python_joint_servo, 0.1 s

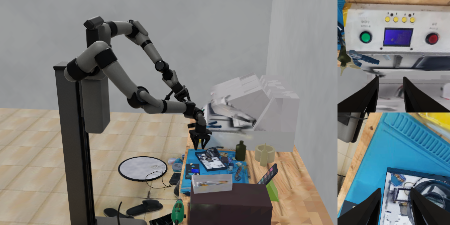R joints -34 -2 -47 -58 -57 10 -79, 505 31 50, -4 -3 -100, 86 51 -5, 38. L joints -79 65 -101 -109 -73 -3 -31, 434 239 220, 62 3 -79, -5 100 0, 32. Camera 562 -1744 889, -11 93 -34, 99 12 0
right.servo_j([-0.599, -0.037, -0.827, -1.004, -0.991, 0.173, -1.374])
right.gripper.move(0.038)
left.servo_j([-1.385, 1.127, -1.771, -1.903, -1.277, -0.057, -0.541])
left.gripper.move(0.032)

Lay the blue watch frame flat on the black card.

right.servo_j([-0.590, -0.074, -0.804, -0.936, -1.021, 0.147, -1.339])
right.gripper.move(0.039)
